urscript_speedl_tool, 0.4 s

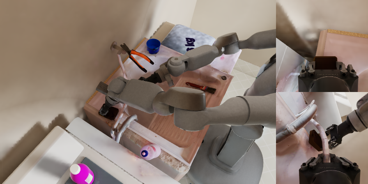R -55 905 577, -88 31 -36, -39 -91 16, 19. L -188 970 512, -38 91 16, 39 0 92, 60. Camera 1001, 0 84 54, 100 0 0

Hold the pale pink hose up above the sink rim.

speedl(in_tool([0.003, -0.002, 0.002, 0.00, 0.01, -0.01]), a=5) # right
rq_move(255) # right
speedl(in_tool([-0.098, -0.016, -0.024, 0.00, -0.04, -0.01]), a=5) # left
rq_move(206) # left
